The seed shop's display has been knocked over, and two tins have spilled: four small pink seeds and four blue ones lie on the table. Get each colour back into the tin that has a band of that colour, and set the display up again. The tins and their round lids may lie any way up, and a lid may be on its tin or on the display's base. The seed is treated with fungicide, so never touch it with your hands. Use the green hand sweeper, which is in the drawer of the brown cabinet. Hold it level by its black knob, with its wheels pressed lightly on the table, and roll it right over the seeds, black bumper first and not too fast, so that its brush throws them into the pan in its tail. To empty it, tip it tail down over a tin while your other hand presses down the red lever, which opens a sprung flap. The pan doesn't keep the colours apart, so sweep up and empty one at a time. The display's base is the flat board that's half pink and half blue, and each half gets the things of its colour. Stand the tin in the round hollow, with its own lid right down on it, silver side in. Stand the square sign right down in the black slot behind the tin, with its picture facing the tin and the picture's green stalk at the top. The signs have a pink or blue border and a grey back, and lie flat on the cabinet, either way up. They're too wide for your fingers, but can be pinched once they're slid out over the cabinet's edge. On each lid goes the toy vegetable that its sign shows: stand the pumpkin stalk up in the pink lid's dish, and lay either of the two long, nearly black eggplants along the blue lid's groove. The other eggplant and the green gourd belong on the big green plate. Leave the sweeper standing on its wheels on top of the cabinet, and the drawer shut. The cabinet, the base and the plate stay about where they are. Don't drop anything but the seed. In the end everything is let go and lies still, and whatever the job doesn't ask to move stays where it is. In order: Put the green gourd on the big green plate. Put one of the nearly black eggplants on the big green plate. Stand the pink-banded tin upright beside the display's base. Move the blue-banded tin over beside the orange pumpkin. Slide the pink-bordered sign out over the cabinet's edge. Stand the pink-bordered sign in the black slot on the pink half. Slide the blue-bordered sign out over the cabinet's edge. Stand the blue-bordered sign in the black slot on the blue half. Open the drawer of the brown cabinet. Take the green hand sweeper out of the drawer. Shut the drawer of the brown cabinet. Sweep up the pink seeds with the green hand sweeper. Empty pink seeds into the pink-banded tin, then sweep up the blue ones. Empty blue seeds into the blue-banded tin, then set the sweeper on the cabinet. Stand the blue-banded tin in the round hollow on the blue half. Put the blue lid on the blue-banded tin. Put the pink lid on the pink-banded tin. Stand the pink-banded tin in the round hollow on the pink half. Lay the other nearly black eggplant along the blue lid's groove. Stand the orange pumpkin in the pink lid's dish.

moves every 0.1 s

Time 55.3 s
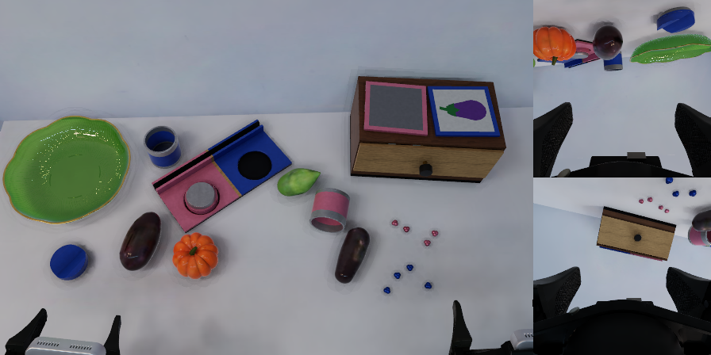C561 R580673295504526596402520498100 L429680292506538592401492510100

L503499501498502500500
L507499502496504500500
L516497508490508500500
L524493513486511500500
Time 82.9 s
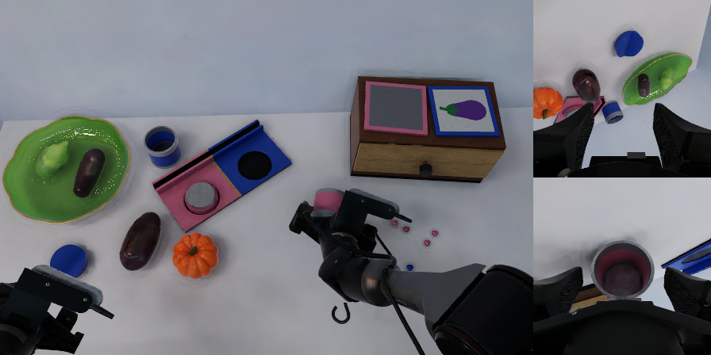C561 R527706343500567574407473524095 L419670296489577563413462531057

R497508502
R499502502
R499499502501500500460
R500499502501500500460
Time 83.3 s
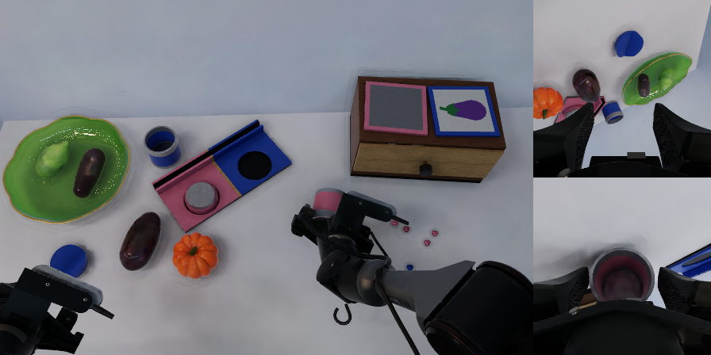C561 R527708344499566575407472524073 L419670296489577563413462531057

R500499501501499500469
R500499501501500500484
R501499500500500500484
R501499500500500500484
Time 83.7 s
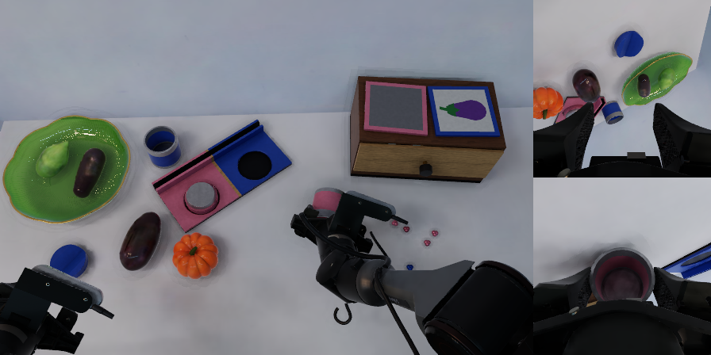C561 R526708344499566575407472523066 L419670296489577563413462531057

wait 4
R501497499
R501494499
R500487499
R500480499
R499473500499501504490
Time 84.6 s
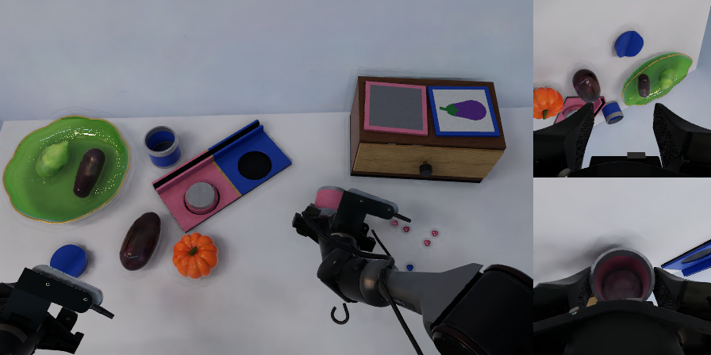C561 R527705343500566575406474523066 L419670296489577563413462531057

R497470501499502508490
R492473503496505521490
R489478504494508532490
R485483504491511540490
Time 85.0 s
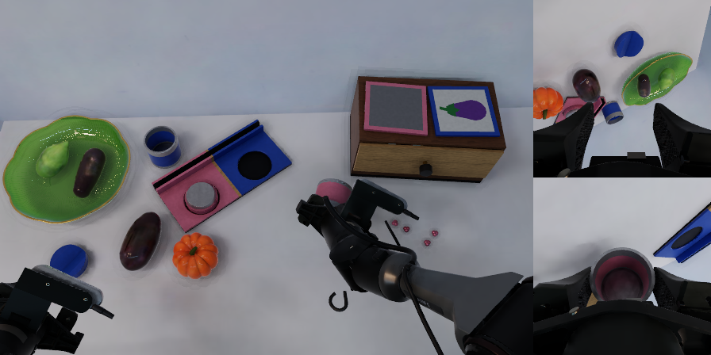C561 R526699343491570571416457532066 L419670296489577563413462531057

R481484503488512543490
R478485502485511543490
R476484501483510542490
R475484501480511541490
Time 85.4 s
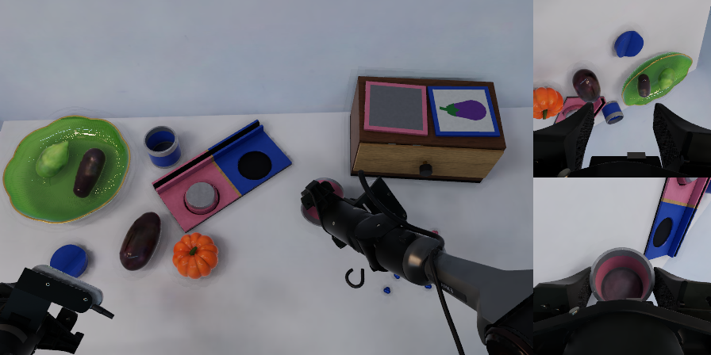C561 R521698343469573561447434553066 L419670296489577563413462531057

R475484500478511540490
R476486498473511538490
R477490495471509535490
R478495493467509532490
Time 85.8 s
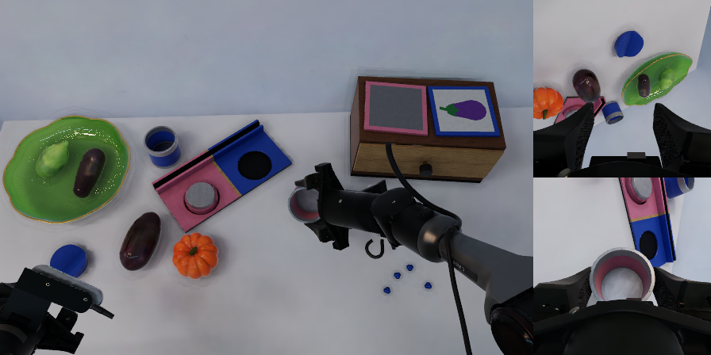C561 R514695342448573545483439577066 L419670296489577563413462531057

R479496492465507530490
R480499491462506525490
R481502489460504521490
R485506489462502513490
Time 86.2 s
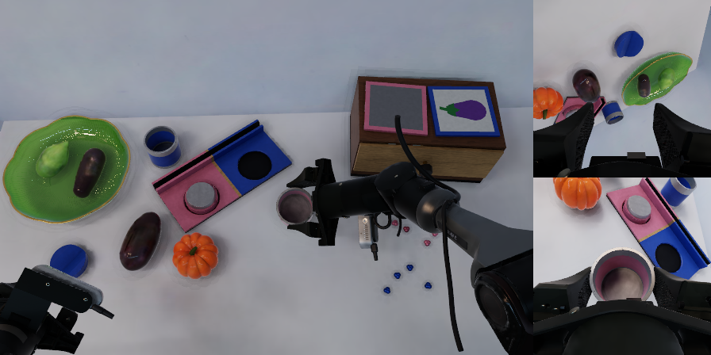C561 R507696339434572521501473596066 L419670296489577563413462531057

R489509489465500507490
R493514491476499504490
R497518493485499502490
R498516496493500502490
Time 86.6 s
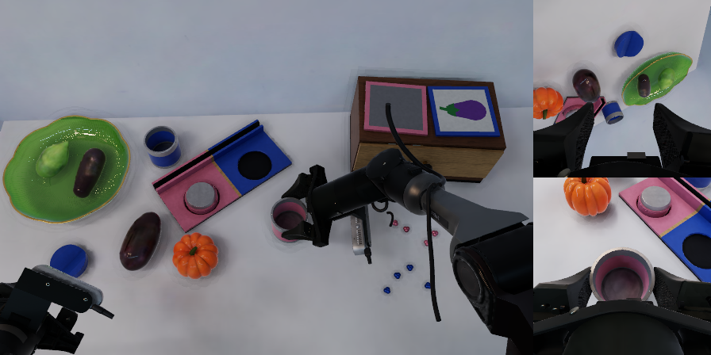C561 R506702337433574503502497600066 L419670296489577563413462531057

R498512498496500503490
R498506499498500503490
R498504500498500503490
R499502500498501502490
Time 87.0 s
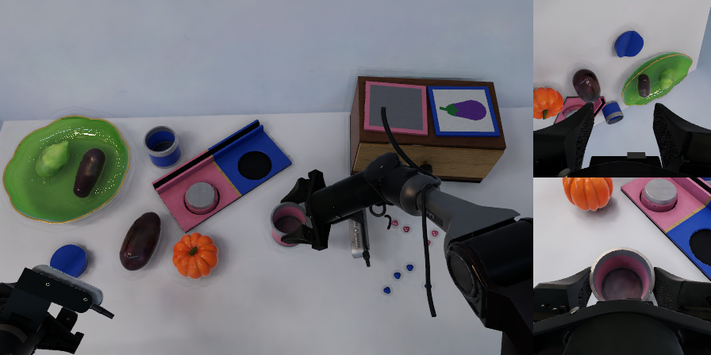C561 R505705337432574502501498600066 L419670296489577563413462531057

R500501500498501502490
R500501499498501502534
R500501499498501502534
R500501499498501502524
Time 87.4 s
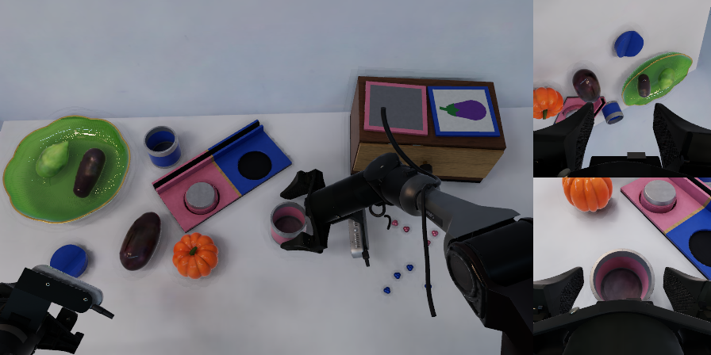C561 R505705337432573502501498600095 L419670296489577563413462531057

R500501499498501502506
hold
R501501498
R500500498
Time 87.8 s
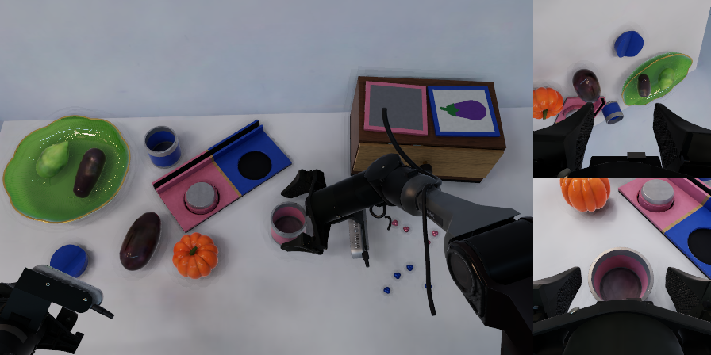C561 R505705337431572502502499600098 L419670296489577563413462531057

R500500498
R499499498
R499499498
hold
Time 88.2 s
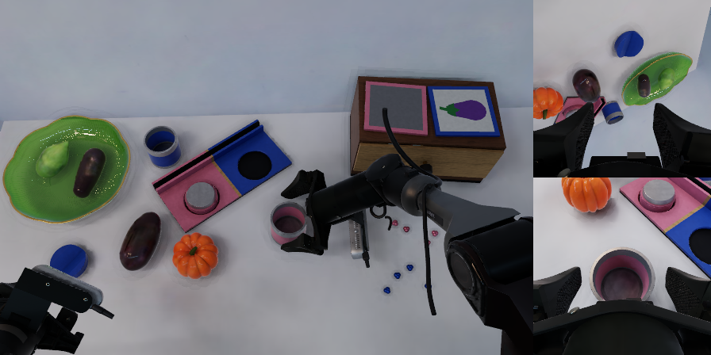C561 R505705337431572502502500600098 L419670296489577563413462531057

hold
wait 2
R502493500 L502500506498499498500
R504487499 L504501512497499496500
R508473500 L509502528494497493500
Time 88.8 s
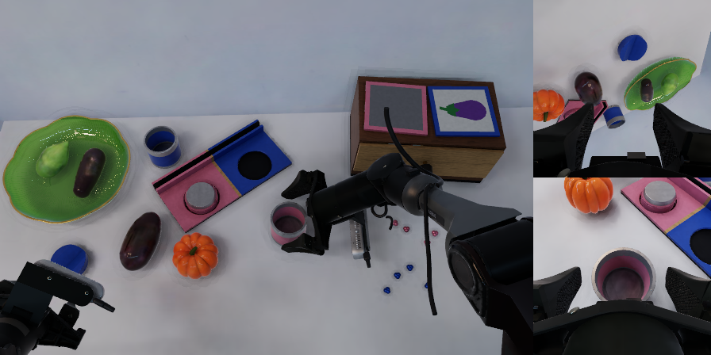C561 R506704336430572501502501600098 L419672298491580559412466532057

R511461500 L513501543492496491500
R512456499503499498500 L518502560491493489511
R511455499506499496500 L520504569491491489511
R523460491514497490500 L521507573493489490513
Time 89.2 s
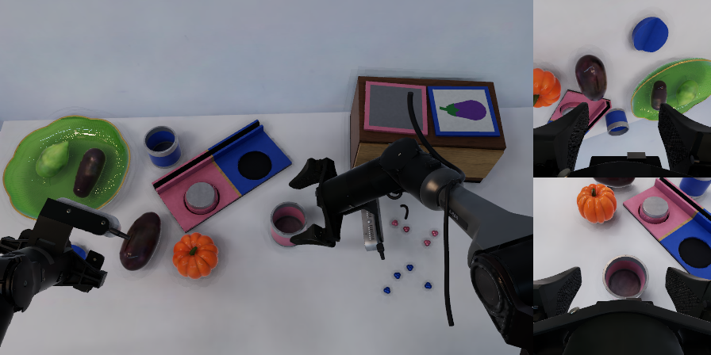C561 R510692335432573502500498600098 L425675316497589546406483528070

R536464484520496485500 L522508574495488492508
R552471475523495481500 L522509574497487493511
R563477472524495479500 L522509573498487494508
R569480470524495477500 L522510572500486495512
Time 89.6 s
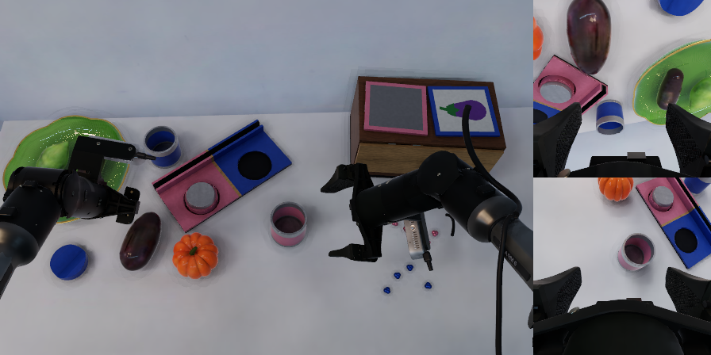C561 R526682325446583514491478597098 L431681340499592540401492515084

R571481470524496477500 L522511571501486495509
R572483469524497476500 L522513569502485495507
R572483469524498475500 L522514568503485495500
R572484469524499473500 L520515564504484495500
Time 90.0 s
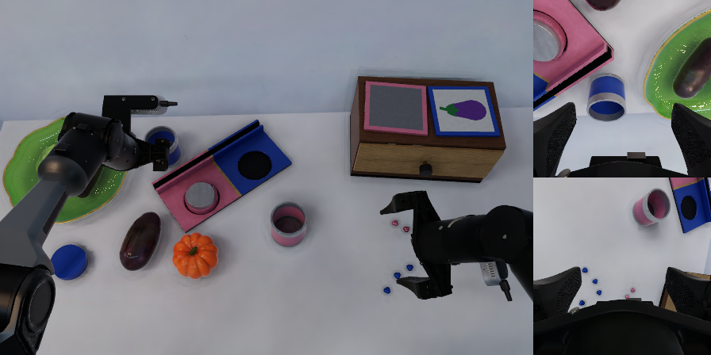C561 R550677313466588533479459589098 L438688364497591541400498497093

R572483469525500472500 L519515560504484495500
R570484470524502471500 L515515548503485496500
R567484471524503470500 L512514537502486498500
R557485476520504473500 L508510524501489499500
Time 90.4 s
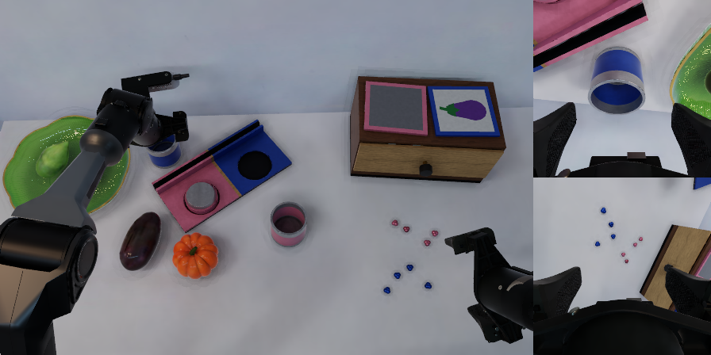C561 R572673301492584554467447578098 L442696380494591542402502480093

R549485480518504476500 L506505515500492500500
R535487488514503482500 L504499508500496500500
R524489494511502486500 L502495504
R513490500508500491500 L501492502
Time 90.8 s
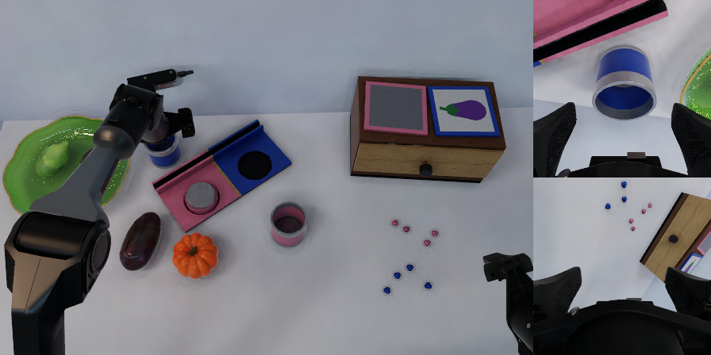C561 R583671295508577564461444573098 L443699382492591540403502475093

R508491504506500495500 L501492501
R505491506505500497500 L501492501
R503491506505500497500 L501492501
R502491506505500498500 L501493501
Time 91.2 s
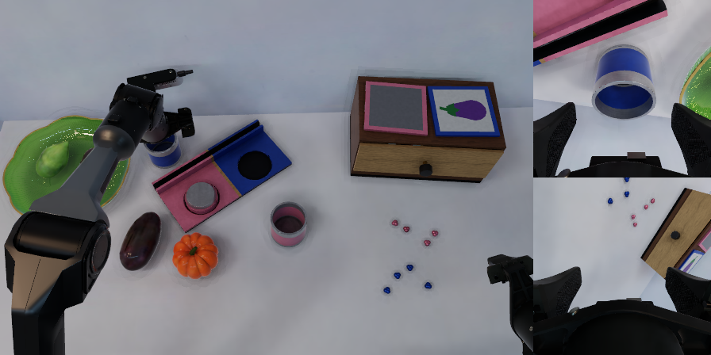C561 R584671295510576564460444573098 L443699382492591540403502475093

R502491506505500498500 L502493501
R502492505504499498500 L502494501
R501494504503499498500 L501495501
R501496502 L501496501
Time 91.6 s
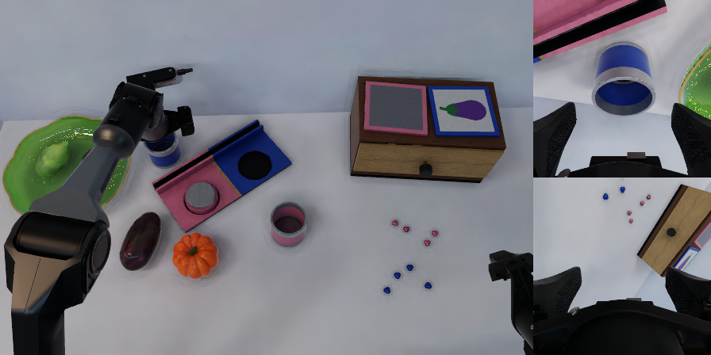C561 R584670296511574566459442571098 L443698383491591540403502475093

R501497501 L500497500
R500498501
hold
hold
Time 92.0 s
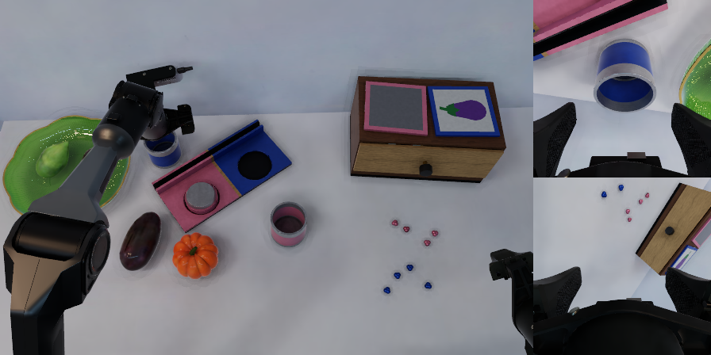C561 R584669297511573567458442570098 L443697383492591541403502475093

hold
hold
hold
hold
hold
